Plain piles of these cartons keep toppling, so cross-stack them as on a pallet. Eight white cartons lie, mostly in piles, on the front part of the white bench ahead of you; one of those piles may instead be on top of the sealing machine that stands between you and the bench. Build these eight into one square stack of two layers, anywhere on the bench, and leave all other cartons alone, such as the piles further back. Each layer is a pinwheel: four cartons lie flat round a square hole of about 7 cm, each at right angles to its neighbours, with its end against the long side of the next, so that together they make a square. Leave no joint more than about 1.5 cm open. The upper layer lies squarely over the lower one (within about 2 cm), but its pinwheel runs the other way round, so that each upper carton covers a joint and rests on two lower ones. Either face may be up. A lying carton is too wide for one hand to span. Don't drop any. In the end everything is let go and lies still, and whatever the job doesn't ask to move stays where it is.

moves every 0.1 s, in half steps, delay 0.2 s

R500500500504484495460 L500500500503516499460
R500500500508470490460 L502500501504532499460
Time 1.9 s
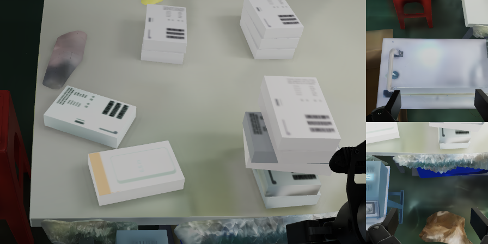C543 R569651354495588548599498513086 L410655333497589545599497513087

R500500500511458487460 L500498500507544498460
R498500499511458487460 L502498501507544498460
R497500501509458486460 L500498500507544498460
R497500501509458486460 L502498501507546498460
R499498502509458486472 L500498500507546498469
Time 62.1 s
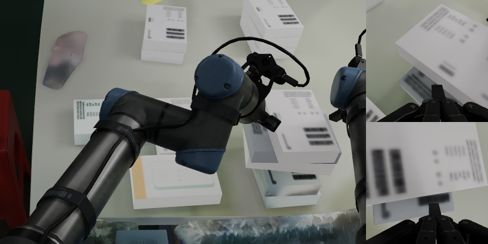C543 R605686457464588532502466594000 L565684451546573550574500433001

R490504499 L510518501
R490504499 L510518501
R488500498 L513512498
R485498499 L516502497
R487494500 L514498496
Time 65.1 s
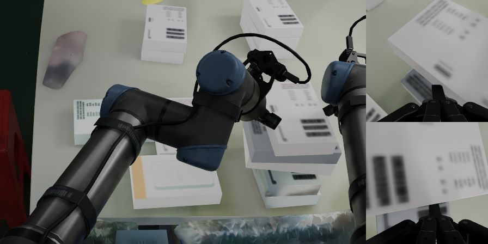C543 R598681456465588533503466594000 L563682450545574550575500433000

R455496495501496503500 L476488490
R461496495 L480488491
R461496495 L480488491
R460494495 L480488491
R455496495 L475488492
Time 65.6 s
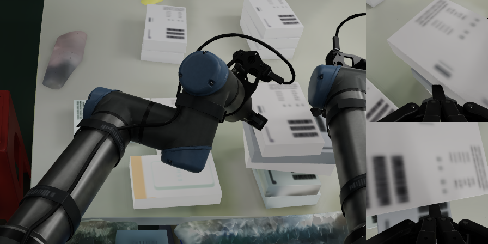C543 R591681455464588533502466594000 L557682449545574550575500433000

R455494495 L475488492
R455496495 L474488491
R455496495 L476488490
R455496495 L476488490
R461496495 L482488492
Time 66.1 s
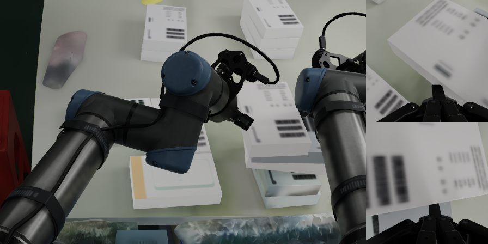C543 R584681454464588533502466594000 L549683448545574550575500433000

R461496495 L482488492
R461496495 L480488491
R455496495 L476488490
R456496493 L476488490
R456496493 L475488492
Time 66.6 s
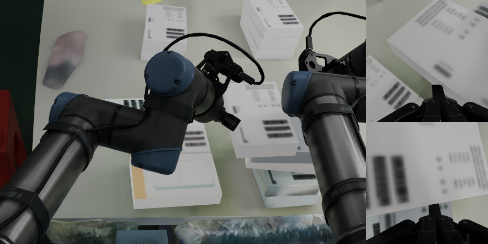C543 R577681453464588533502466594000 L542683447545574550575500433000

R456496493 L475488492503500499500
R455496495 L475488492
R461496495 L482488492
R461496495 L482488492
R461496495 L482488492
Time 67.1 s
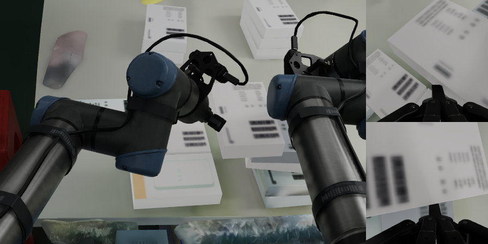C543 R570681452464588533502466594000 L535683446544574551575500434000

R456498493 L475490492
R456498493 L475490492
R456498493 L475490492
R455496495 L475488492
R458496494 L475488492
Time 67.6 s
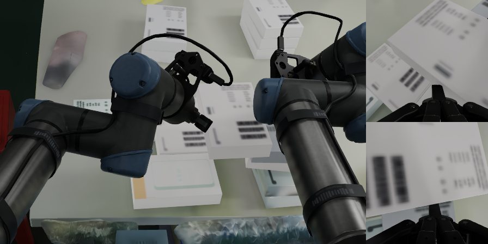C543 R563681451464588533502466594000 L528683445544574551575500434000

R463496496 L482490492
R464502494 L484494492
R461506495 L482498492
R458510494500496500500 L477502492
R458508494 L477500492
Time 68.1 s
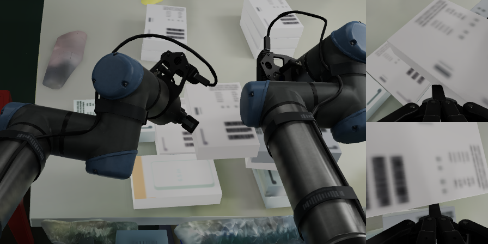C543 R557682450464588533502466594000 L522684444544574551575500434000

R460508493 L479502493
R460508493 L479502493
R460508495 L479500493
R463506496 L484498492
R464506494 L484500492
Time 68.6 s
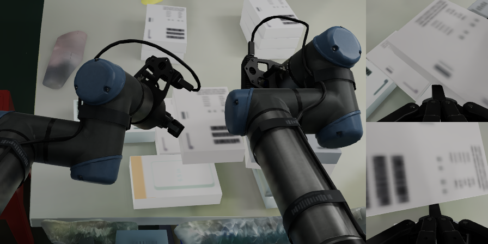C543 R550685449465588532501466594000 L515687443544574551575500434000

R462508493 L482500492
R458510494 L477502492
R458510494 L477502492
R460508495 L479502493
R460510493 L479502493
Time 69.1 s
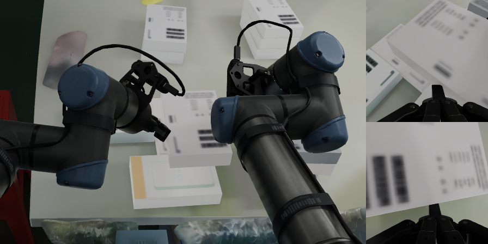C543 R543688449465588532501466594000 L509689442544574551575500434000

R460508495 L479502493
R464508494 L485500495501500498500
R464506494 L483500494
R464510494 L483502494
R458510494 L477504492
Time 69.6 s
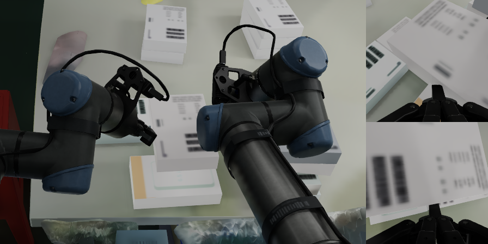C543 R537690448465588532501466594000 L503692441544574551576500435000

R460510495 L479502493
R460510495 L479504493
R460512493 L479502493
R460514495 L479504493
R464512494 L483500494
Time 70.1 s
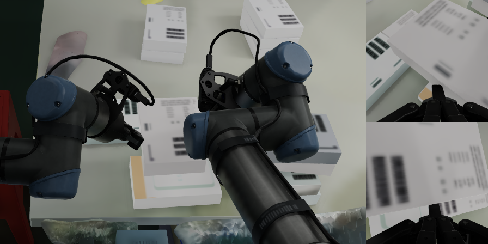C543 R531693447464588532501466594000 L496695440544574551576500435000

R464512494 L483500494
R462512493 L481500493
R458514494 L477504492
R460514495 L479504495
R460516493 L479504493
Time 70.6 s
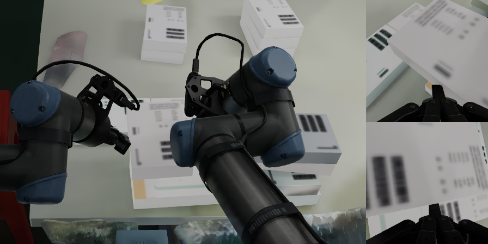C543 R524695446464588532501466594000 L490698439544574551576500435000

R460514493 L479502495
R460516493 L477502492
R464512494 L483500494
R464514494 L483502494
R464512494 L482502496
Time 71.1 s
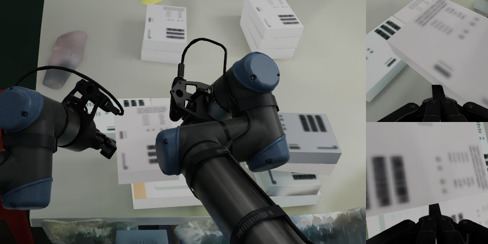C543 R518698445464588532501466594000 L483701438544574551576500435000

R460514495 L479504495
R460514493 L479502495
R460514495 L479502495
R460516493 L479504495
R458516494 L477504494
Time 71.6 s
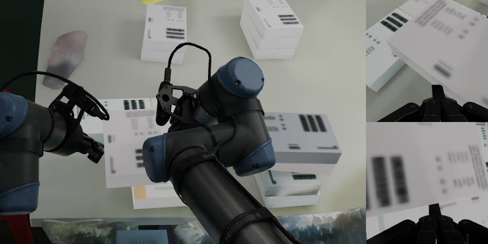C543 R512701444464588533501466594000 L477703437544574551576500435000

R464512494 L483502494
R464512494 L483500494
R464512494 L483502494
R460514493499496502500 L479504495
R460514493 L479504495
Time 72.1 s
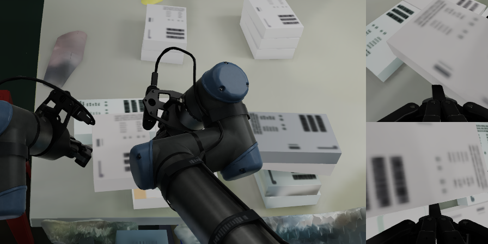C543 R505704443464588532501466594000 L471706436544574551576500435000

R460514493 L479504495
R458514492 L477504494
R460514493 L479504495503500499500
R465512492 L482502496
R467514493 L484504497
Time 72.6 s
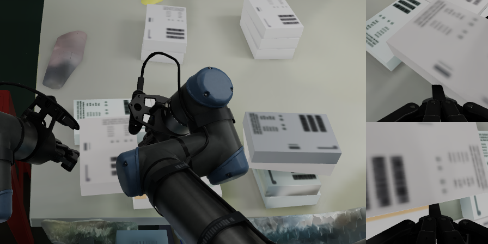C543 R499707442464588532500466594000 L464709435544574551576500435000

R465516492 L484508497
R464520494 L482512496
R466522495 L484516497
R468522495 L487518495
R468524493 L487520495
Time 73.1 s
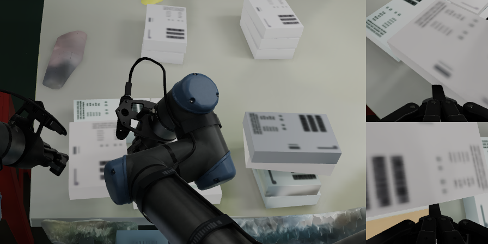C543 R493711441464588532500466594000 L458712434544574552576500435000

R467524493 L487520495
R467526493 L486520497
R467526493 L486520497
R470522494 L491518497
R475522498 L494518500
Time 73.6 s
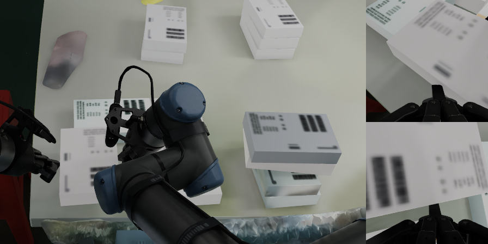C543 R488716441464588532500466594000 L454717433544574552576500435000

R480524502 L498520506
R482526509 L501524511
R483524513 L503522516
R486522510 L504518512
R489518502 L508514507
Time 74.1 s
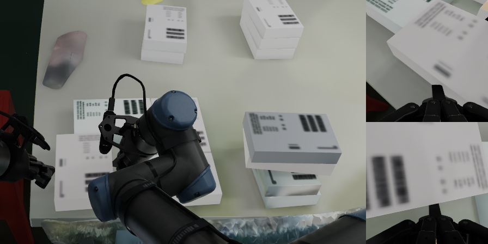C543 R486722442464588532500466594000 L451723435544574552576500435000

R498512499 L502508501
R508510503 L494506498
R508492503 L494502498
R506478502 L496500499
R504466501
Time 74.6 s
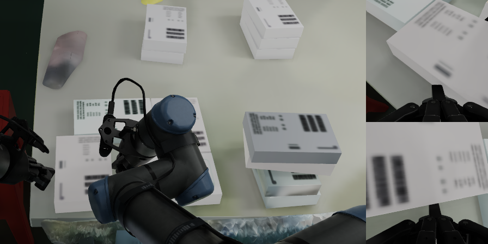C543 R486725443463587531500466594000 L451725435545573552576500435001

R503460503
R503466503
R501472503 L509498503
R501478503 L521498505
R501480503 L532498507
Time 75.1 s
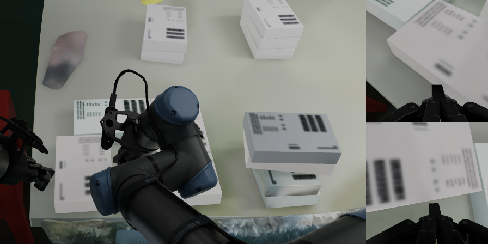C543 R486718443463588531499466594000 L451725435545573552576500435001

R501480503 L534500505
R501480503 L534500505
R501480503 L534500505
R502482501 L530500506
R502486501 L523500506
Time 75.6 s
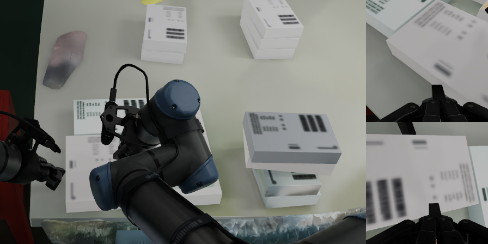C543 R486715443463588531499466594000 L458725436545573552576500435001

R501492503 L518500504
R501496503 L504494501
R501496503 L494490500
R502488501 L490478499
R502480501 L493466502
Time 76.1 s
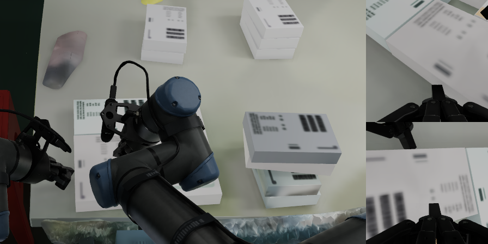C543 R486714443463588531500466594000 L461725437545573551576500435001

R501474503 L497460501
R499474502 L497462501
R499474502 L497462501
R500474500 L497460501
R500474500 L497460501
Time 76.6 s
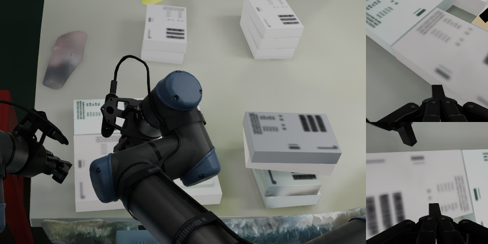C543 R487710443463588531499466594000 L460719437545573551576500435001

R500482500 L497472501
R499480502 L497474501
R499478502 L497470501
R500472500 L497460501
R500474500 L497460501
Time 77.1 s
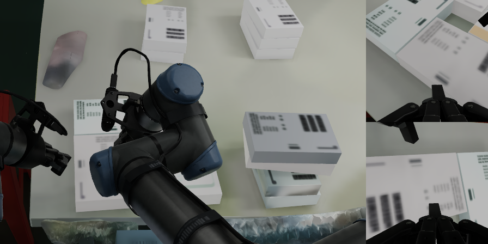C543 R487705443463588531499466594000 L460713437545573551576500435001

R500474500 L498462499
R499474502 L498462499
R500474500 L497462501
R500482500 L497472501
R500482500 L497472501
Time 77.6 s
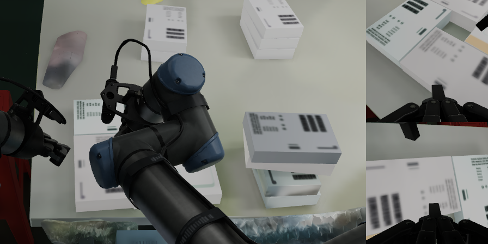C543 R487700443463588531499466594000 L460705437545573551576500435001

R499478502 L498470499
R499472502 L497460501
R500472500 L497460501
R500474500 L497460501
R500474500 L498462499
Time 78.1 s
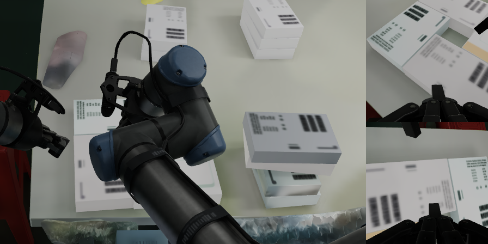C543 R487696443463588531499466594000 L459699437545573551576500435001

R500474500 L498462499
R500482500 L497472501
R500488500 L497484501
R499496502 L497494501
L498496499
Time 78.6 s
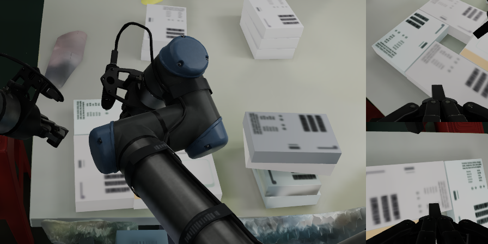C543 R487692443463588531500466594000 L459693437545573551576500435001

L498496499
L498496499
hold
hold
hold
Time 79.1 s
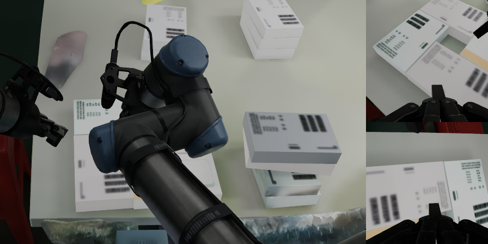C543 R487692443463587532500466594000 L459693437545573552576500435001

hold
R518500508498502499500
R570498530495508502500
R645496558487518506500
R723494577483528513500
R781490580479536518500
R697494549485526512500
